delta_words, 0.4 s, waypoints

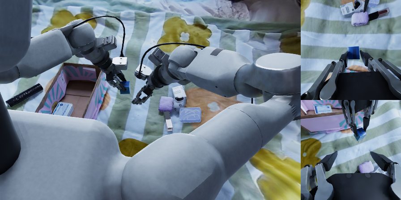R -33 868 787, -43 84 33, 48 -10 87, 100. L -96 905 861, 40 91 12, 0 13 -99, 37. Camera 1006, 1 75 66, 100 -1 0

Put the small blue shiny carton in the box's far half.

R right 37 down 9 away 19 tipnear 2 cw 11 tipright 1 open 1 L left 60 up 60 away 16 tipaway 4 ccw 20 tipleft 3 close 15
